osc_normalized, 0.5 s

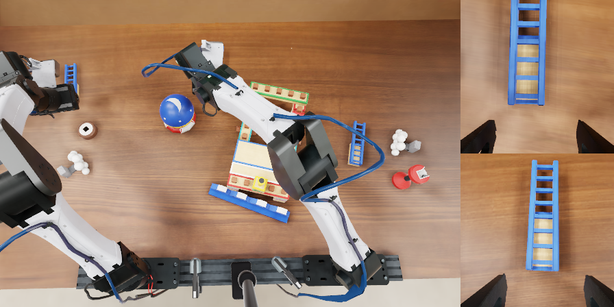R 518 64 62, 64 -4 -77, -6 -100 1, 56. L 457 478 55, 46 6 -89, 16 -99 1, 55. Camera 61 29 780, 30 -1 -95, -2 -100 0

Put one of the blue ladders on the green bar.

[0.000, 0.000, 0.000, 0.000, 0.000, 0.000, -0.21, 0.000, 0.003, 0.003, 0.005, -0.008, 0.004, -0.20]
